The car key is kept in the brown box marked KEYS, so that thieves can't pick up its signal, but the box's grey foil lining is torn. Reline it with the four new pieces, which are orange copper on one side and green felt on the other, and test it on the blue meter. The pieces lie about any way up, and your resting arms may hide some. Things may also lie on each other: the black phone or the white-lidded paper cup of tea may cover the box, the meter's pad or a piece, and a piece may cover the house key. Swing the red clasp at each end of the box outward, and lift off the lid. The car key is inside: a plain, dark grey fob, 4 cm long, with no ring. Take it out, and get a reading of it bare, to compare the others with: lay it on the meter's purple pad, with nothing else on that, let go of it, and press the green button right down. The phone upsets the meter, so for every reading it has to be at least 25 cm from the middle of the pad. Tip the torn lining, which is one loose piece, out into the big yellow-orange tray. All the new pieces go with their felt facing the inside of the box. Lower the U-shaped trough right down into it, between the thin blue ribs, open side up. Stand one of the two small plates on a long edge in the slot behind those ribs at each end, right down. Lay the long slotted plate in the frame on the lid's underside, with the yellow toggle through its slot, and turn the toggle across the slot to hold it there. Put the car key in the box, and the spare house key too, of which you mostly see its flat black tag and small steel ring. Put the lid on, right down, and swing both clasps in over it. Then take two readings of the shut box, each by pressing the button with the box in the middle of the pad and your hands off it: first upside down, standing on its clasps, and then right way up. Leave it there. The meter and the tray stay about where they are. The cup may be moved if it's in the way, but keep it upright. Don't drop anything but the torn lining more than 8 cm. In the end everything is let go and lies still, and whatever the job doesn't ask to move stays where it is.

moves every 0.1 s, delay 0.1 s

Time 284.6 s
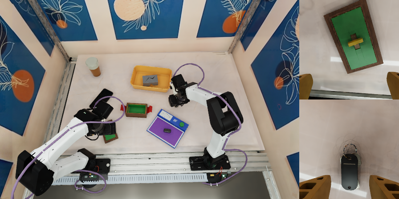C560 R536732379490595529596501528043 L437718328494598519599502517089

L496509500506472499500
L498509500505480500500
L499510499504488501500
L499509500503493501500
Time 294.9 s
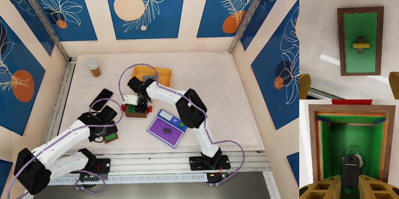C560 R481729366474597502507500600019 L437720327489597523592501539091

hold
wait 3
R500491500
R500483500
R500476500
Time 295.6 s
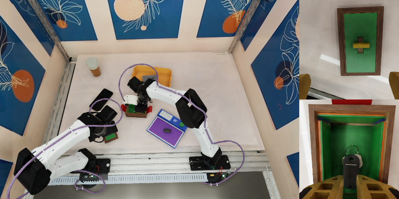C560 R481729366475597501507500600015 L437720327489597523592501539091

R499469501
R499473501
R500479500
R502485499
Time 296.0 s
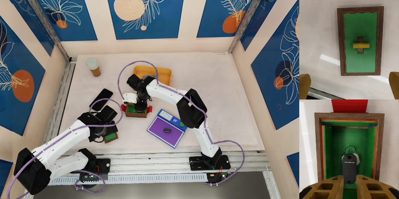C560 R480724366474597502507500600015 L437720327489597523592501539091

R501486499
R500486500
R499486501
R499488501
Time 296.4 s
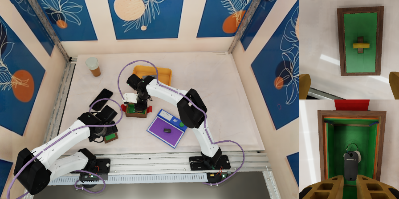C560 R481724366475597501507501600015 L437720327489597523592501539091

R500491500
R500492500
R499492501
R499492501
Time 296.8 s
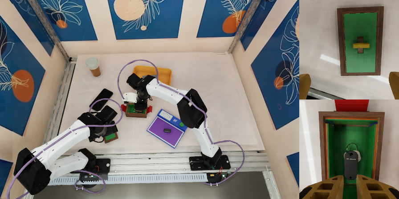C560 R481723366476597501507501600015 L437720327489597523592501539091

R499493501
R499495501
R499498501
hold
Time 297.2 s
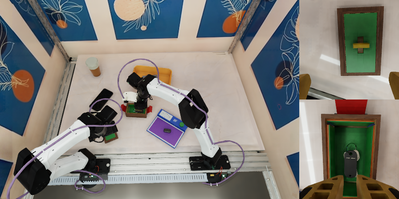C560 R481721366474597502507500600015 L437720327489597523592501539091

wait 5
R500502500
R500502500
R500502500
R511488493500501500500
R523475485501502500500
R535468477501503500508
R542467473501504499508
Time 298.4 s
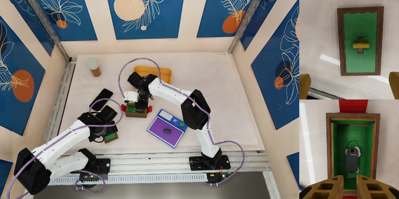C560 R483717364473596503507499600017 L437720327489597523592501539091

R543479473500505498511
R544494473498506496507
R536505479497505494500
R536510480497506494508
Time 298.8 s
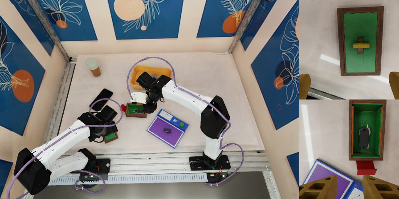C560 R494706355470595505508497600028 L437720327489597523592501539091

R539511480499506495508
R535511484499506496505
R533510486501506497500
R533514487502507498500
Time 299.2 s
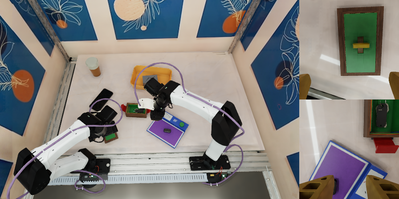C560 R503707347473596503509500600036 L437720327489597523592501539091

R529517488501506497500
R528520489501506497500
R526524491501506496500
R530530487499506495500
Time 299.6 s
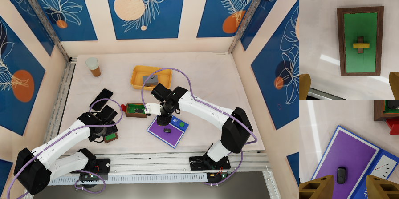C560 R512710340475597502511501599036 L437720327489597523592501539091

R526531490501505497500
R520529494503505499500
R516527497505505501500
R511522501505505501500
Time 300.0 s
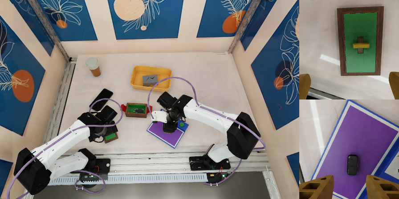C560 R520718334478598500513503599036 L437720327489597523592501539091

R506520505506505502500
R503518508506504502500
R502518508505504502500
R502517508505504501500
